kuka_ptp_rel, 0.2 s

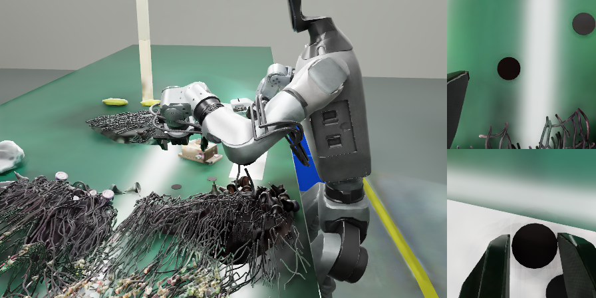R joints -1 -51 -15 -22 29 73 31, 202 -293 27, 39 10 -92, 24 -97 -1, 25. L joints -60 50 -32 -10 -12 55 -71, 295 62 117, 7 -61 -79, -99 -12 0, 82. Camera 32 901 468, 19 -91 -37, -98 -20 0

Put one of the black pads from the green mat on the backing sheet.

R: PTP_REL {A1 0.09, A2 0.39, A3 0.55, A4 0.26, A5 -0.18, A6 -0.53, A7 -0.43}
R: GRIP(19.5)
